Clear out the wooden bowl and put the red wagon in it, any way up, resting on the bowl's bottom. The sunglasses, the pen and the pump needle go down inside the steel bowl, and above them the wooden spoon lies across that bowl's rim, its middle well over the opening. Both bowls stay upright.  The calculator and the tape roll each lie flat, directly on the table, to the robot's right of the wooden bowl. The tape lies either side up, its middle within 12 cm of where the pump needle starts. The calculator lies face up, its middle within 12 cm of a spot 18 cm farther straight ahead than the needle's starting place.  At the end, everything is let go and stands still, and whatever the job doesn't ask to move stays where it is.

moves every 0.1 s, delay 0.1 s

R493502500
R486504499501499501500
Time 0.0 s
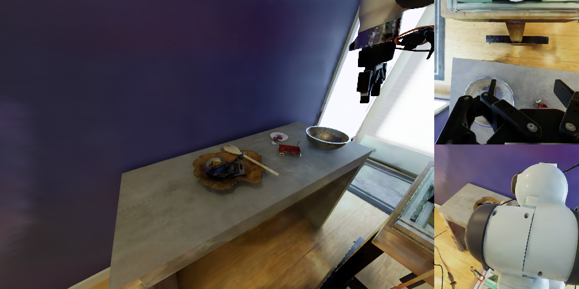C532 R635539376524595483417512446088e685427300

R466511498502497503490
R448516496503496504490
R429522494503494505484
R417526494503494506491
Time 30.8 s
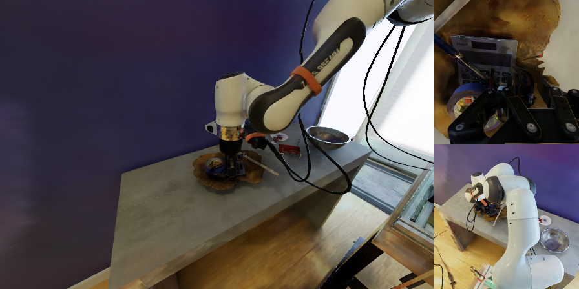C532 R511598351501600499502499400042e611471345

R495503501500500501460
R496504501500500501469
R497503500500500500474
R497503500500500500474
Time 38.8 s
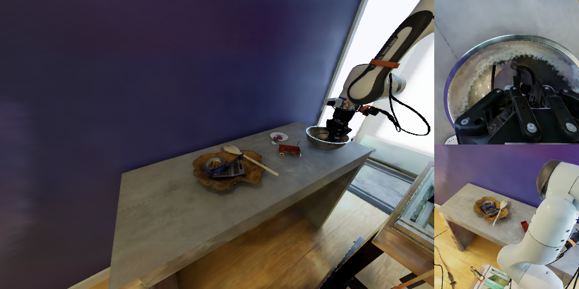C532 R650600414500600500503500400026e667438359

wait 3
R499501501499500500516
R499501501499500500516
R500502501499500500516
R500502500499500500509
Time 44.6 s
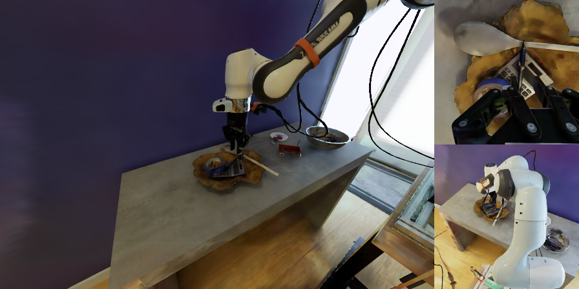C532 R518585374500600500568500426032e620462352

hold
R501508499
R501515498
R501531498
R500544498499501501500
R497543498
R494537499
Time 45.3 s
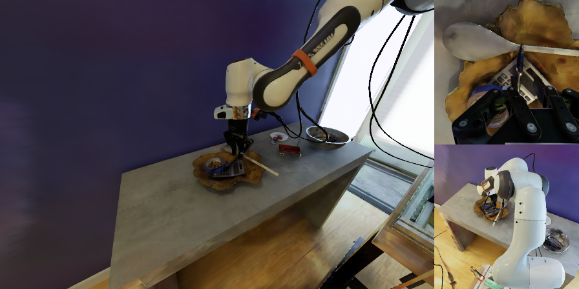C532 R520593373502600500568498426032e618465353

R492522500
R491509501
R492501502
R493498502
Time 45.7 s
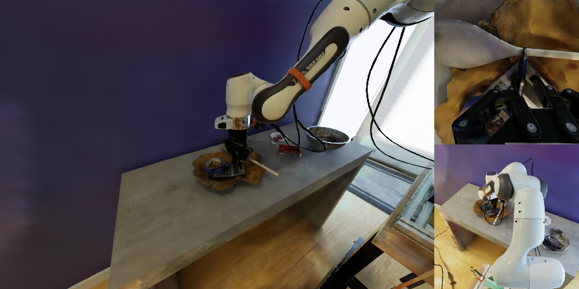C532 R520601373502600499567498426032e616470354

R495499501501500502467
R498501500501500501467
R500501500501500500471
R501501500500500500481
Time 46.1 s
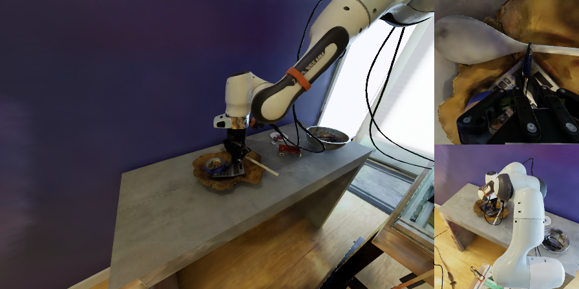C532 R518600373500600500567500426016e616470354

R502501500500500500488
R502501500500500500488
R502501500500500500488
R502501499
R502501499
R502501499
R502501499
R502493499
R502486499
R502468499
R502450499499502500490
R508443500499504500490
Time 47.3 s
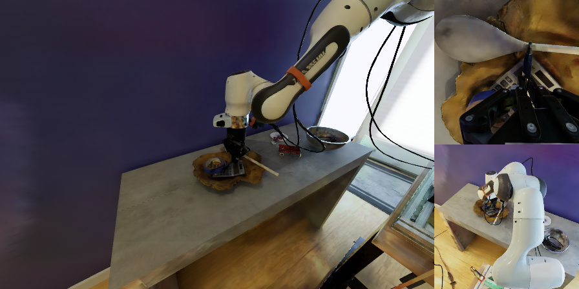C532 R517598374499600501567501426012e616469354

R515443499497505499490
R537455504496508499490
R557467510495510499490
R577479517495512500490
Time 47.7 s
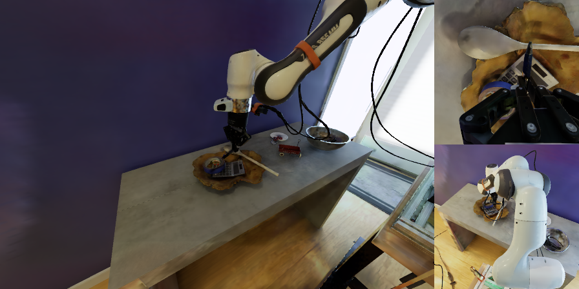C532 R520585377498600501563503422012e622460352

R588485521496512502490
R594488521496512503490
R596489519496512503490
R594488518496511503490
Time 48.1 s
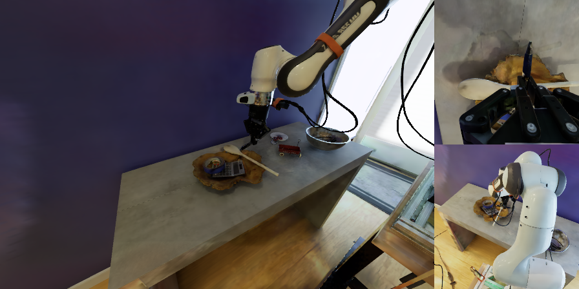C532 R543584387497600499551501414012e634449354

R592487518497510503490
R590487518498510504490
R589487519498509504490
R588487519498509504490
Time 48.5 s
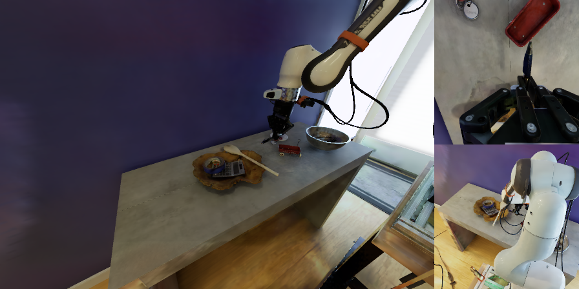C532 R570583396494600497538500408012e648441353

R587488521499509504490
R586488522499509504490
R585489522500509504490
R583490523500509504490
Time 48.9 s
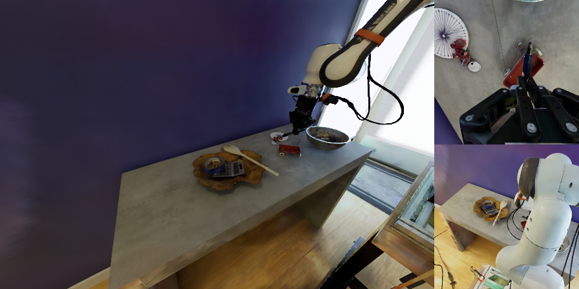C532 R597583405490599496526499403012e659435350

R582490523500509504490
R582491525500509504490
R582492526501509504490
R577494525501509504490
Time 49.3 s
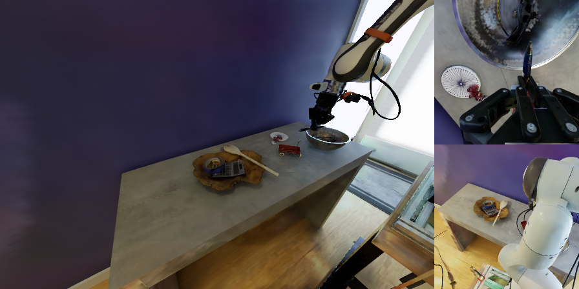C532 R623582414487599497513499401012e667432347

R571496524501508504490
R551508517500505504490
R534520511500503503490
R513536503
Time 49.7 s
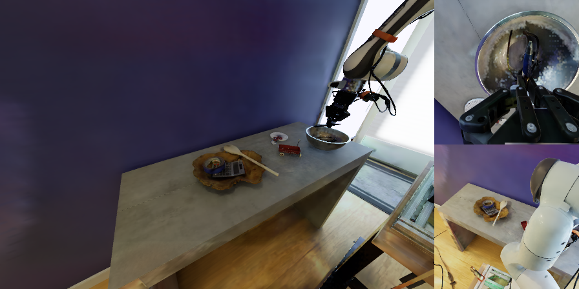C532 R645583421485599499502500400012e672432349

R499549498
R493546498500498503490
R491538500500498503490
R491522503500498503490
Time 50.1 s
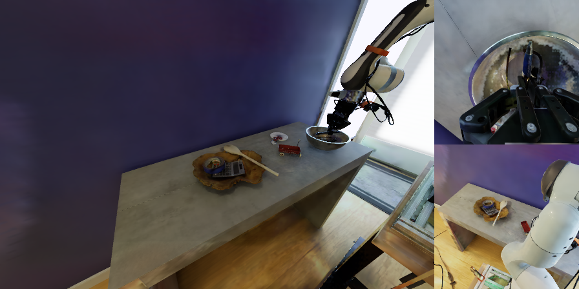C532 R649595419485599500500500400012e673436358

R491509507500497503490
R492501508500497503490
R493498508501498503490
R494497507500498503490
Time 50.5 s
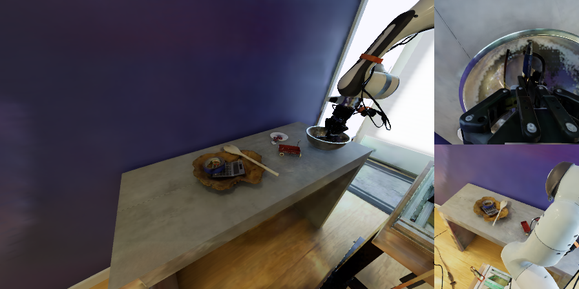C532 R648599419485599499501499400012e673440362

R494498506500498503490
R494498505500498502490
R496500502
R497501500
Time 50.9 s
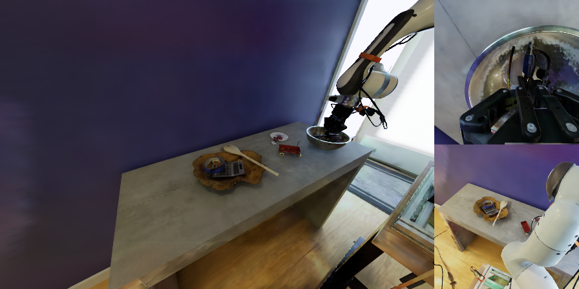C532 R647599421483599500502501400011e673440363

R498501498
hold
hold
hold
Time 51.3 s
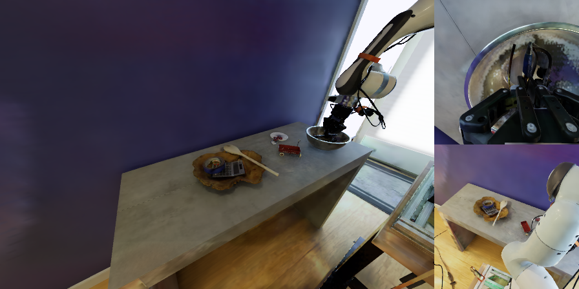C532 R646599421483598499503500400011e673440363

hold
hold
R501499500500500500514
R501499500500500500511
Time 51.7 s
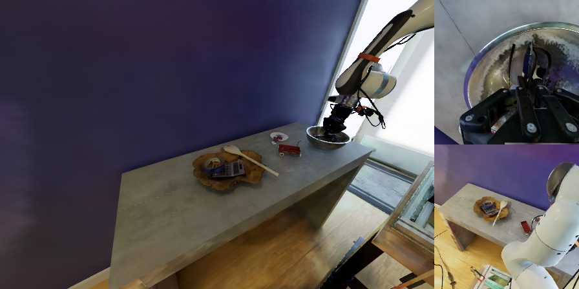C532 R646599421482598499503500400012e673440363

R501499500500500500511
hold
hold
hold
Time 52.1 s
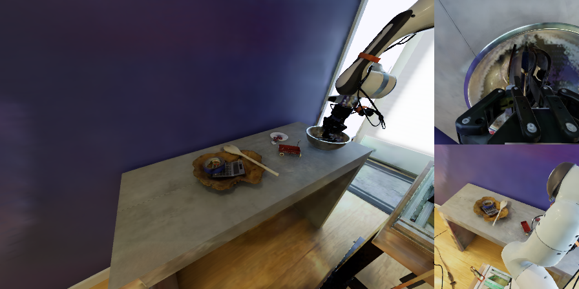C532 R646599421482598499502500400022e673440363

hold
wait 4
R500491500
R500484500
R500467500500502500500
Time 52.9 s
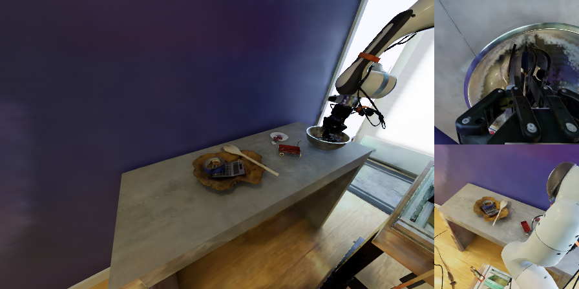C532 R646598421482598499503499400022e673439362

R501454500501504499500
R495452496501507498500
R489455491501510497500
R467467480500514496500
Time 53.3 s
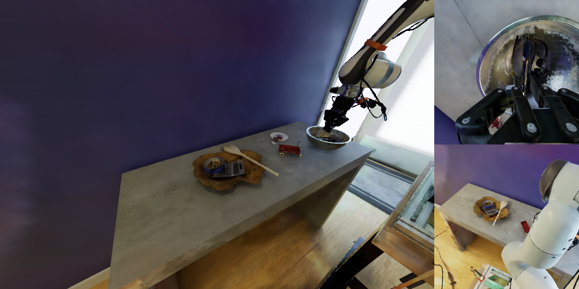C532 R645588423481598500500500400022e673435354

R447478471499517495500
R429489465499519494508
R420495463499520494508
R417499464500520495505
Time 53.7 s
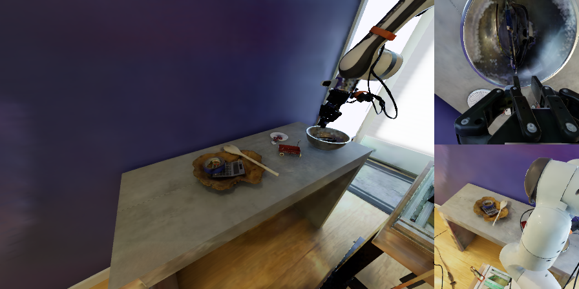C532 R629581416485599500485498401028e668431345

R417500468501521495500
R416501472502522496500
R413503475502522497500
R412506476500522497500
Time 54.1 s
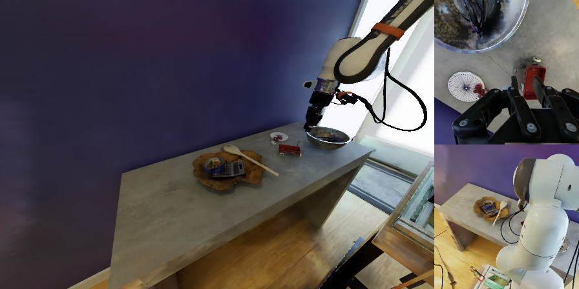C532 R604579404490600502467499406031e661431342

R412508476499522497500
R412509477498522496500
R411510478498522496500
R411511478498521496500
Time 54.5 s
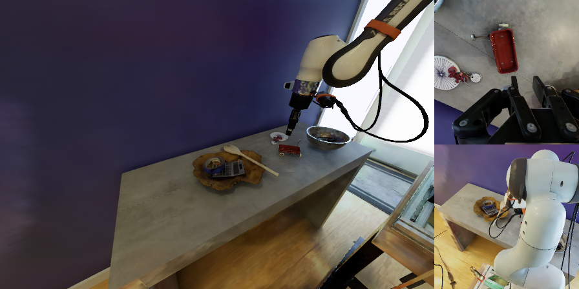C532 R577577394493600503449499414031e652434344

R410512478499521495500
R411513479499521495500
R411514479499521495500
R420518483499519496500
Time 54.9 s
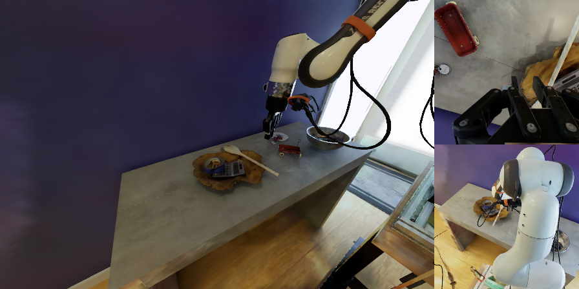C532 R552577385496600500433497426031e640441346

R429521487500517496500
R450526494501512497500
R466529500502509497500
R482525504502506497500
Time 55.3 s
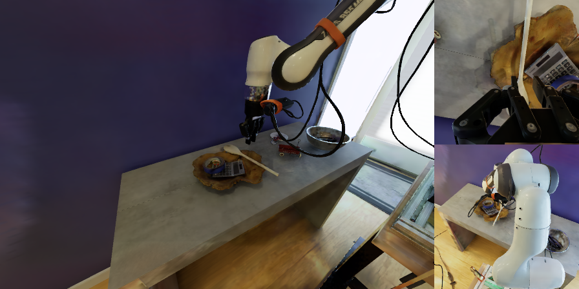C532 R533579379498600498424497436031e629449347

R491519505503504497500
R495513505503503498500
R496509503503502498500
R497508501503502498500
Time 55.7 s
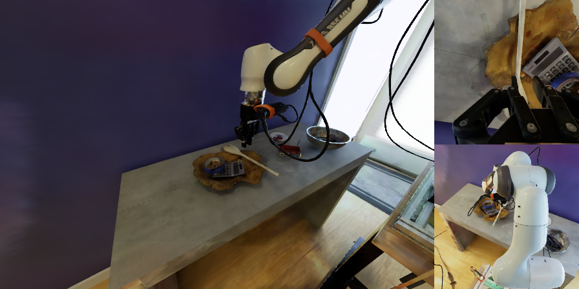C532 R530582380498600497422497438031e626453349

R497509501503502498500
R498509500503502498500
R498507500
R499504500
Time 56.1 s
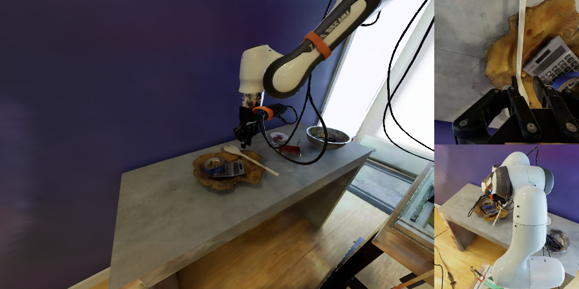C532 R530584380500600499421499439031e625454348

hold
R500499502
R501498501
hold
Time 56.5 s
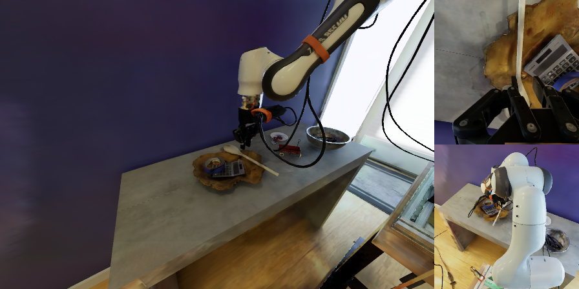C532 R529585380500600500421500439031e624455348

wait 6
R501507499
R501514500
R501530501
R500545502
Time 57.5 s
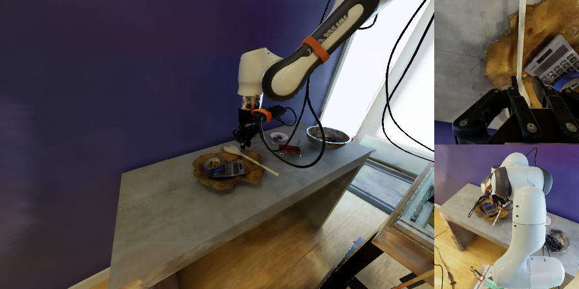C532 R530586380501600500421501439031e623456348

R497545503
R495540504
R492526504
R490513505
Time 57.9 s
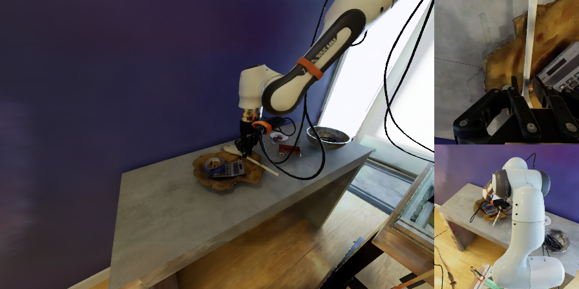C532 R532597379502600499421501439031e620460350

R490505504501500503500
R491502504501500503500
R492503504501500503469
R493503503501500502469
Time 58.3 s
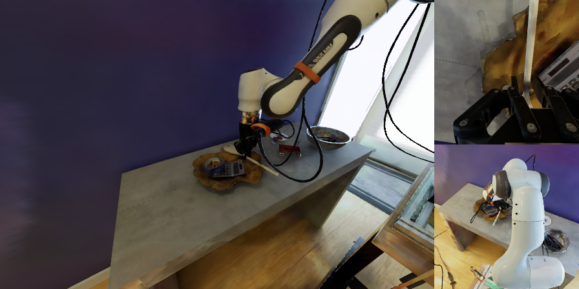C532 R531598380502600499421501439029e620462351

R494504503501500502473
R496504502501500501482
R497503501501500501491
R498503501500500500491
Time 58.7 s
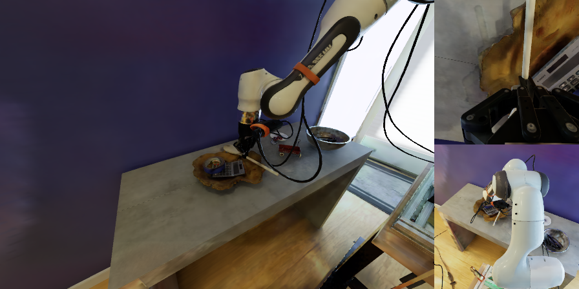C532 R530598380500600500421500439008e619462351

R499503500500500500491
R500503500
R500503500
R500503499
R500503499
R501495499
R501488499
R501469499
R501451499
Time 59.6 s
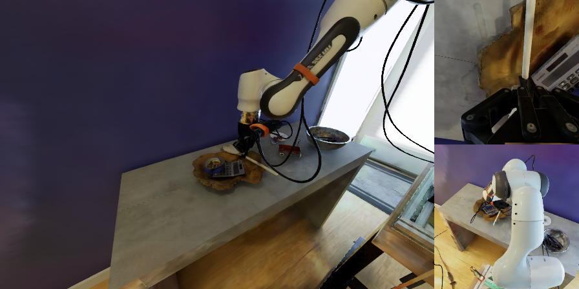C532 R529598381500600500421500439008e619462351

R512442502
R524439502
R551450508499500499491
R575463512
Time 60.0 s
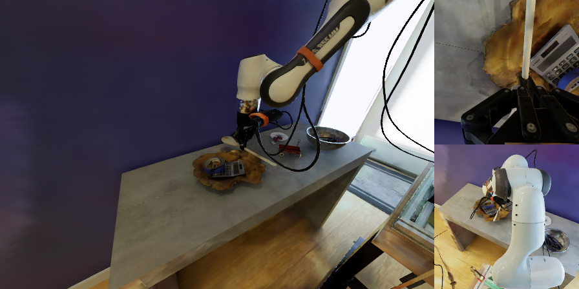C532 R528587384498600503421500439008e623457349

R595476517
R603482519
R605485519499499501491
R604485517
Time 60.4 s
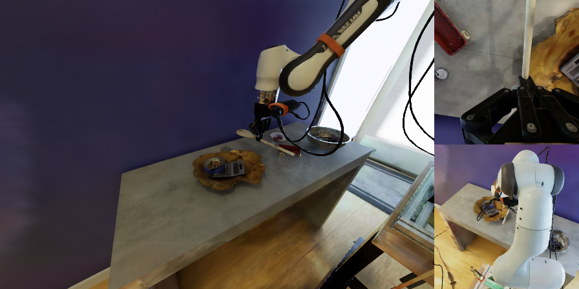C532 R550583393500600502420501440008e634447350

R603485515
R601484515
R600484516500498502491
R599485516500498503491
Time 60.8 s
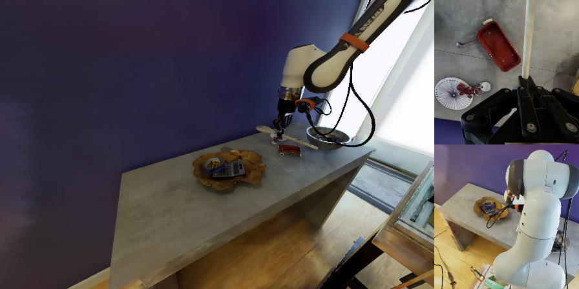C532 R578583402500600502420501440008e646439349

R598486516500498503491
R597487516501498502491
R595487516501498502491
R593488516501498502491
